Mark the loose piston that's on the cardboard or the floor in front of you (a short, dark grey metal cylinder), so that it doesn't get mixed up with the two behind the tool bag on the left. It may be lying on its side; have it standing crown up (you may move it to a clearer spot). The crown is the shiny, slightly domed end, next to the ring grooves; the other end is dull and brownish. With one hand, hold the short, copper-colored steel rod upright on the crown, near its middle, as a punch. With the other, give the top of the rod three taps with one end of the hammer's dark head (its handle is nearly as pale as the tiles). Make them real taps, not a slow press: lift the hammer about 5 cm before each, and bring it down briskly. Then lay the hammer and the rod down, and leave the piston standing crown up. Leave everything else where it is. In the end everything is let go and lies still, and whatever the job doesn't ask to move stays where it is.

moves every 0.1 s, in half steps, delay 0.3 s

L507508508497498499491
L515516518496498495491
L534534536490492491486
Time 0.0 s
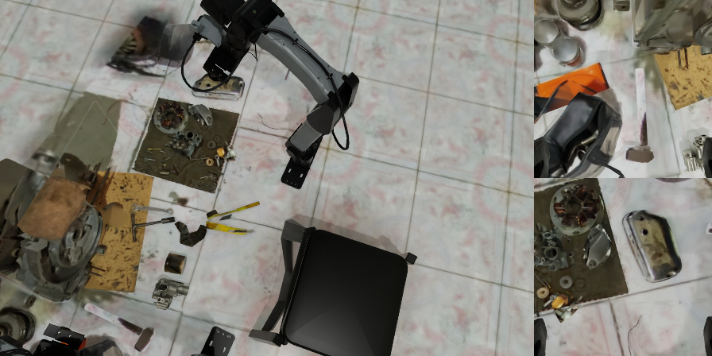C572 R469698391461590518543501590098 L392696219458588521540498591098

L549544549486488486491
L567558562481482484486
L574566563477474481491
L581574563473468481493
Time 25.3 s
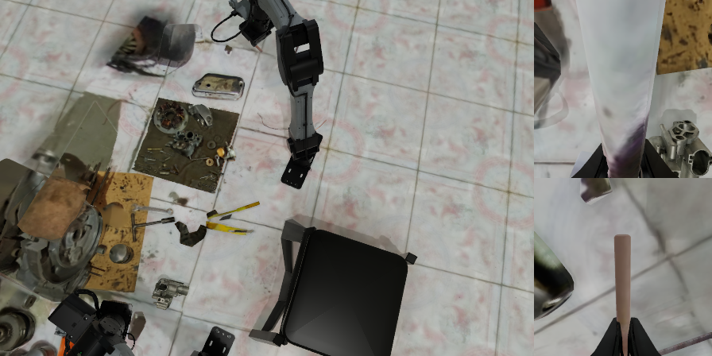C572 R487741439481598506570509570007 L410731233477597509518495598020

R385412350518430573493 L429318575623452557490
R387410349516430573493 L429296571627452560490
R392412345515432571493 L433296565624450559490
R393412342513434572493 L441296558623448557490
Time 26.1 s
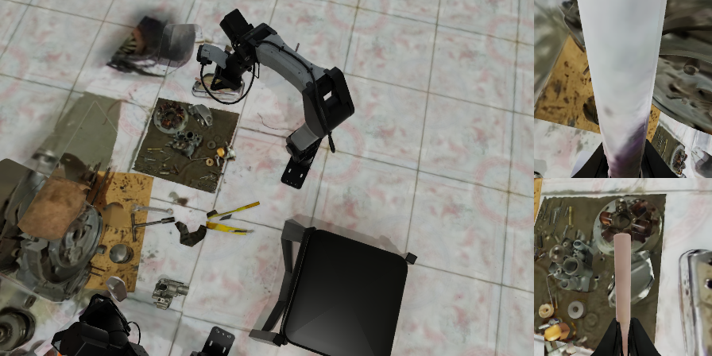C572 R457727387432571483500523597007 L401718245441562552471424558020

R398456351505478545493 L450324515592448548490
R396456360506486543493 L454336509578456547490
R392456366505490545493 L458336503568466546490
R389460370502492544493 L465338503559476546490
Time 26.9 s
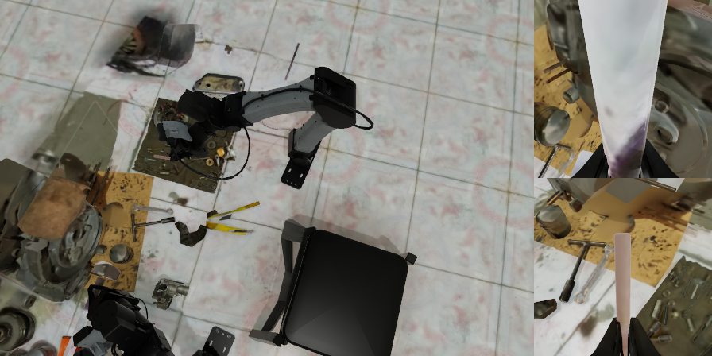C572 R433730336427554457458515590007 L398720250423547544457412518020

R385420367494490552493 L474334510549490549490
R396416378492492550493 L475334512549490549490
R419418409491494542493 L475334512549490549490
R436422431490496536493 L477334511549492549490
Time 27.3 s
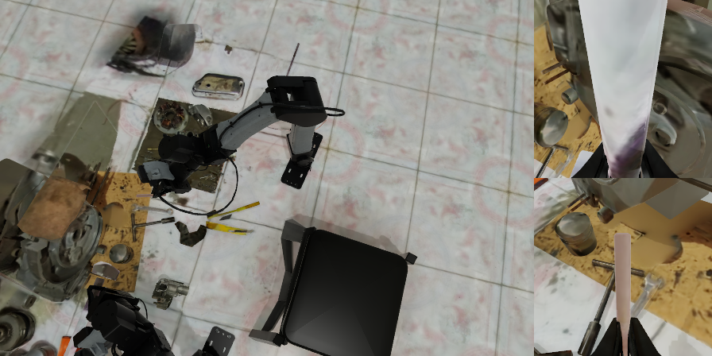C572 R419738310429551452448509585007 L397720250423546543456412517020

R454422460491498532493 L477336511549492549490
R467424476491500527493 L477336513549492549490
R476428484490498523493 L477336513549492549490
R479432485492498523493 L477336511549492549490
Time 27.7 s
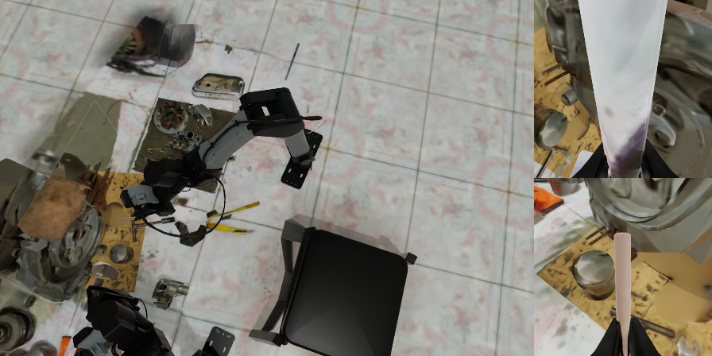C572 R409738296426544448444503583007 L397720250422546543457411517020

R481446484491498521493 L477338511549492547490
R481460484491498521493 L477338511549492547490
R481462484491498521493 L477338511549492547490
R485462484492498518493 L477338511549492547490
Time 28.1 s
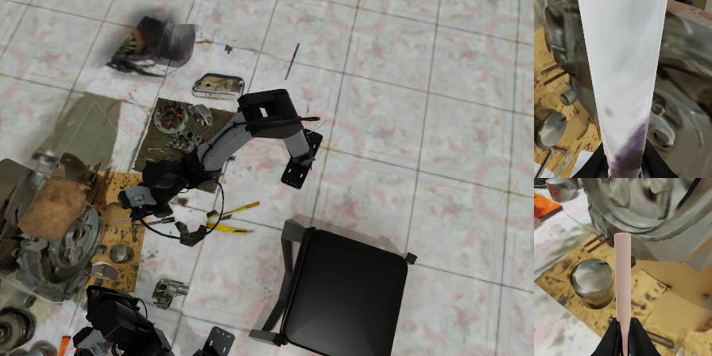C572 R408737295425542449444502583007 L397719250422546543457411516020

R489456487492496518493 L477338511549492547490
R490454487492496518493 L477340513549492547490
R490454487493496516493 L480348514547494544490
R491458488493498516493 L481362516541498540490
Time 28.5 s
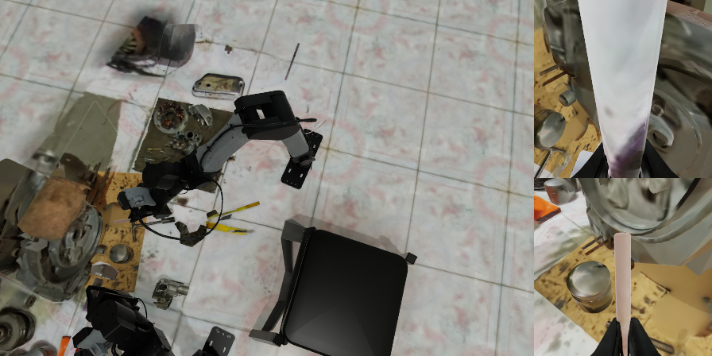C572 R407738295424540449444502583007 L397719250422545542457411516020

R491458488493498516493 L483378517537498535490
R491458488493498516493 L485386517535500534490
R493458488495496515493 L485388517534500532490
R493458488495496515493 L485388517534500532490
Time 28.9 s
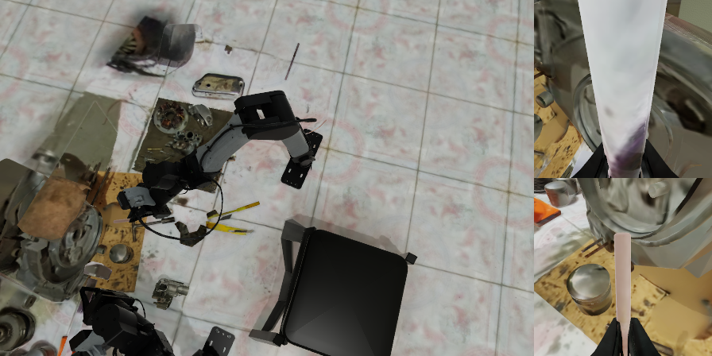C572 R407737295424539448444502583007 L396714249418538542463408510020

R493458488495496515493 L485388517534500532490
R491458488495496515493 L485388517534500532490
R491458488495496515493 L485388517534500532490
R491458488495498515493 L485388517534500532490
R491458488495498515493 L485390517534500532490
R491458488495498515493 L487402516531500529490
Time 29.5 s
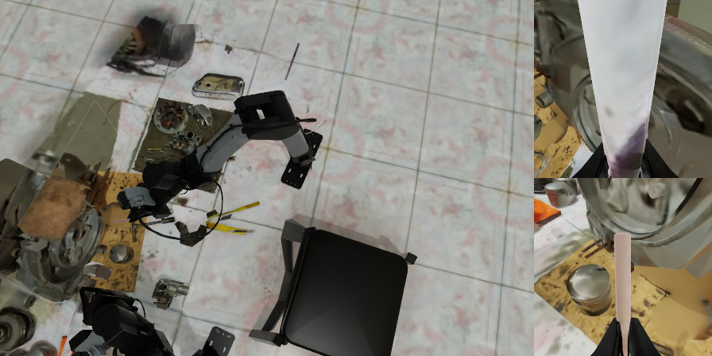C572 R407737295424539448444502583007 L396713249418538542463408510020

R493458488494496513493 L488422513527500524490
R492458486494496513493 L490440513523502519490
R492458486492496514493 L492448512520502518490
R493458488495496515493 L492450512520502518490
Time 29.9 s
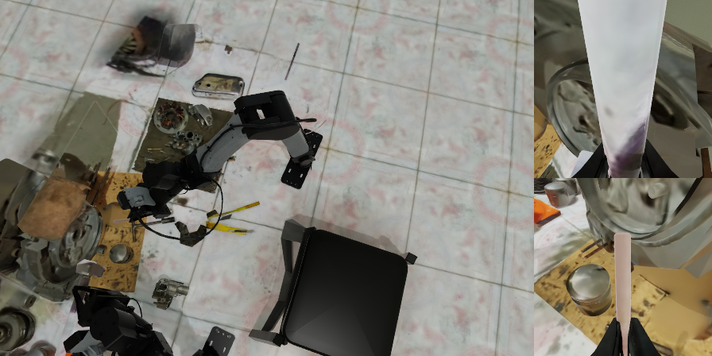C572 R407737295424539448445502583007 L395707250415531544468405504020

R493458488495496515493 L494450513520502518490
R491458488495498515493 L492450512520502518490
R491458488495498515493 L494452511519502516490
R493458488495496515493 L494452511517502517490
R493458488494496513493 L494452511517502517490
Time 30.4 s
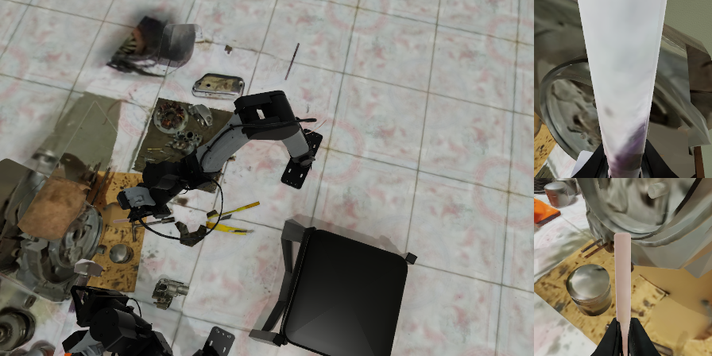C572 R407737295424539449445502583007 L395705250415529544469405503020

R492458486492496514493 L494452511517502517490
R493458488495496515493 L494452511517502517490
R491458488495496515493 L494452511517502517490
R491458488495498515493 L494454511517502517490
R491458488495498515493 L494458511517502515490
R491458488495496515493 L495466509513502512490
R492458486493496516493 L497472508510502509490
R492458486495496515493 L498476505510502509490
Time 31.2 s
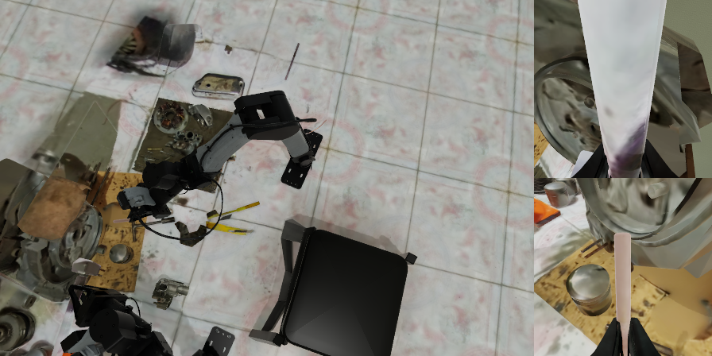C572 R407737295424539449445502583007 L395703251414525545472404500020

R493458488495496515493 L498476505510502509490
R493458488495496515493 L498476507510502509490
R493458488495496515493 L497478508509502507490
R493458488495496515493 L497478508509502507490
R491458488495496515493 L497480508509502507490
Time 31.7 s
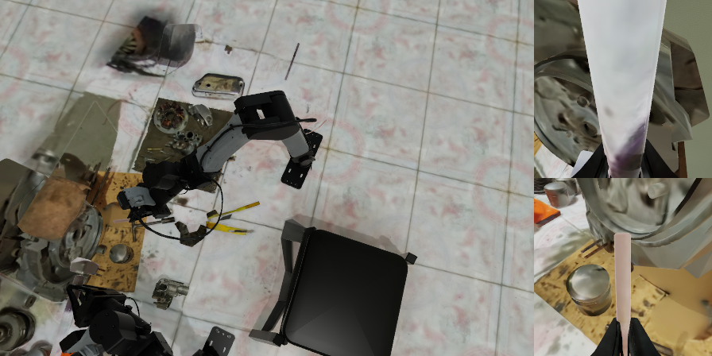C572 R407737295424539449445502583007 L394702251414524545473404499020

R491460488494498513493 L497478508509502507490
R491462488494498513493 L497478508509502507490
R494462490494498513493 L497478508509502507490
R493462488494498513493 L497478508509502507490
R494464490494498513493 L497478508509502507490
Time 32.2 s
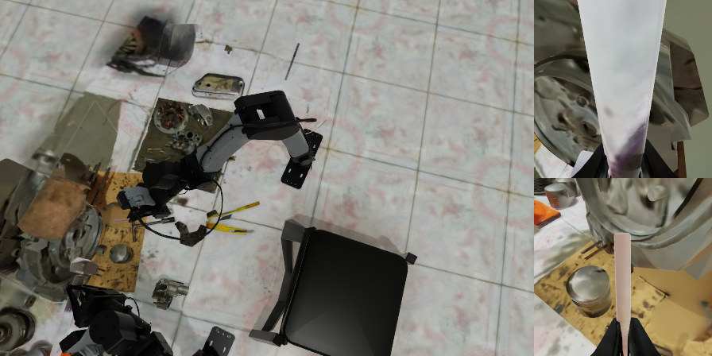C572 R407737295423539448445502583007 L394702251414523545473404499020

R494464490496498512493 L497480508507502508490
R494464490495496510493 L498486505507502506490
R494466490495496510493 L500492504
R494466490495498510493
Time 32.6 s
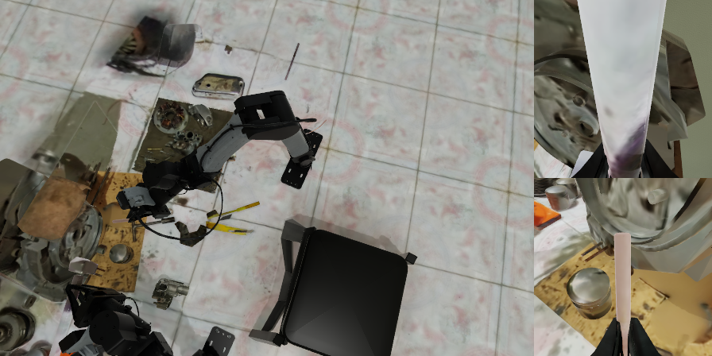C572 R407736295423538448445501583007 L394701251414522545474403498020

R494466490495498510493 L500502504
R494466490495498510493 L499502503
R494466490495498510493 L499504503
R494466490495498510493 L501504504
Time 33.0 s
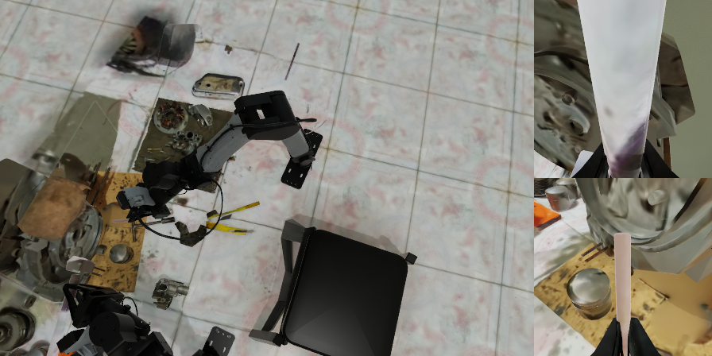C572 R407736295423538448445501583007 L394699251413519546476403495020

R494466490495498510493 L501504504
R494466490495496510493 L501504504
R494466490495496510493 L501504502
R494466490495498510493 L501504502
R494466490495498510493 L501504502
R484432481488498529493 L501504504
R471398470480498547493 L501504504
R467396453472498554493 L501504504
R467414442469498553493 L501504502
R466434434469498547493 L501504502
R465438432468500545493 L501504502
R461442434471502541493 L501504504
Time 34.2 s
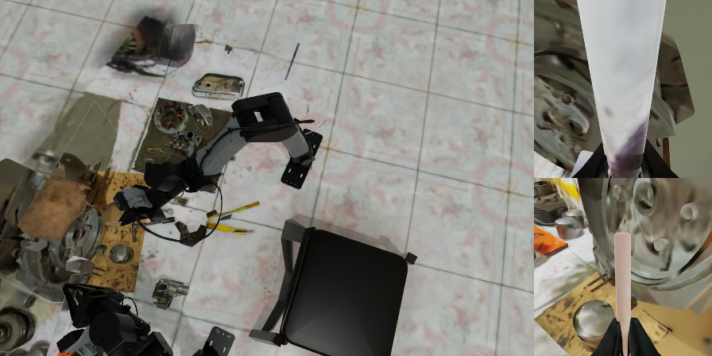C572 R404730290420522445443499582007 L394699251413519546477403495020

R463450437473504536493 L501504504
R468452452476504531493 L501504504
R474452467479504528493 L501504502
R484460487483504522493 L501504502
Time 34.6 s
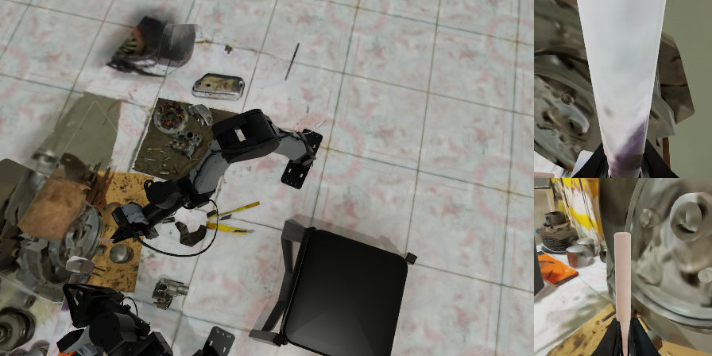C572 R399731279419506442442499581007 L394699251413519546477403495020

R488472496488502518493 L501504502
R494488500491502514493 L500510511
R495500498492502512493 L497514519
R495508498493502509493 L492526535
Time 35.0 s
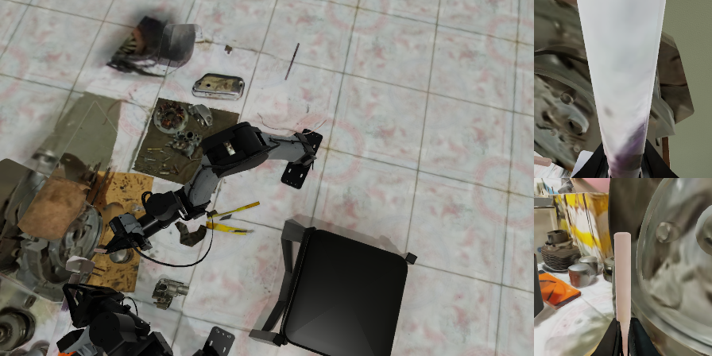C572 R396731273418496443443500582007 L394699251413518546477403495020

R495510498493500509493 L487540550
R497512497495500509493 L484550553
R497512497495500509493 L486556551
R497510497495500509493 L487554533499494498490
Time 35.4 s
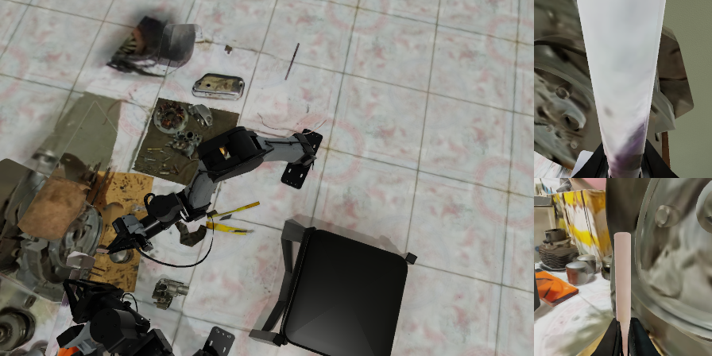C572 R396736273418494443443500582007 L394699255414517548478403495020

R497508497495500509493 L488552520500492500490
R497502497494500507493 L491548504501492502490
R495498498496500506493 L492550497501492502490
R494498496 L495552493500492500490
